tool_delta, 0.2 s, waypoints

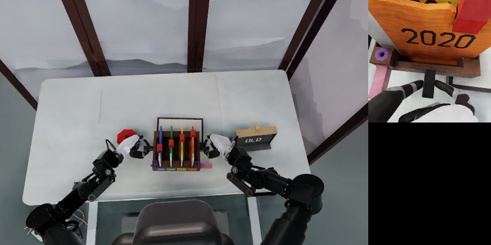R 103 1193 452, -63 78 -7, -10 0 99, 15, tips -29 133 182, -34 166 190, -34 130 137, -57 132 135, -75 133 133. L -125 1192 452, 84 54 -1, 1 0 100, 16, tips 47 131 180, 53 164 188, 48 129 136, 70 131 131, 89 132 128. Camera 1275, 2 90 43, 100 -2 0

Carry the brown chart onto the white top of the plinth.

R497514499500500500485i500500500 L500514502500500500484t500499500i500501500l500500500
